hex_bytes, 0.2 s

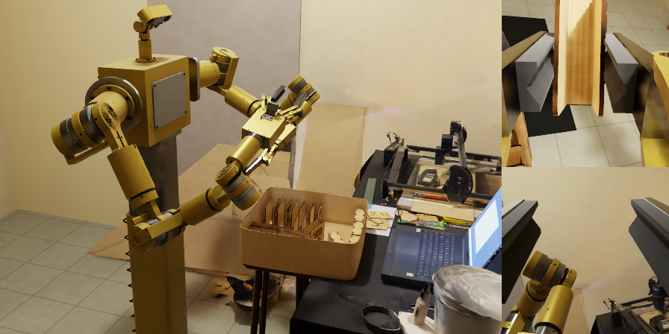R 119 355 1584, 47 -35 81, 88 21 -43, 54. L -25 615 1678, -63 44 -64, -77 -26 58, 28. Camera 903, 0 34 94, 100 0 0

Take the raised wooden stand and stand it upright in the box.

8008008008008008006285026BB7C598B4AD762CDB
